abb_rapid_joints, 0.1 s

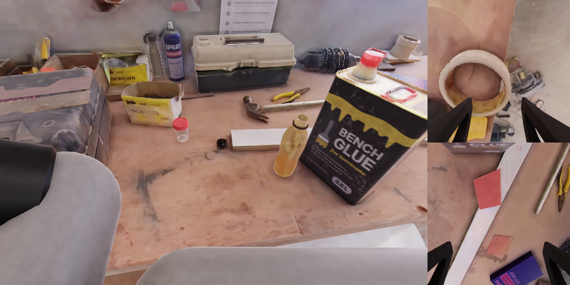R joints 3 155 4 -83 76 -63 -87, 472 -389 321, 9 20 -98, 86 49 18, 89. L joints -6 124 -59 -64 17 -58 -31, 108 678 65, 3 0 -100, -95 -30 -3, 49. Torso joints 536. Base. Camera 64 59 439, 70 0 -71, 0 -100 0
T_ROB_R: MoveAbsJ [3.5,154.8,4.0,-83.4,76.5,-62.7,-87.4], vmax, fine, tool0;
T_ROB_R: g_MoveTo 89.0;
T_ROB_L: MoveAbsJ [-6.3,124.3,-59.0,-64.5,17.4,-57.7,-31.1], vmax, fine, tool0;
T_ROB_L: g_MoveTo 49.1;
Set_torso [536.2];
Set_base [0.0,0.0,0.0];

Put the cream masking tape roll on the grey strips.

T_ROB_L: MoveAbsJ [-6.1,124.0,-59.0,-64.4,15.5,-56.9,-29.6], vmax, fine, tool0;
T_ROB_L: g_MoveTo 49.6;
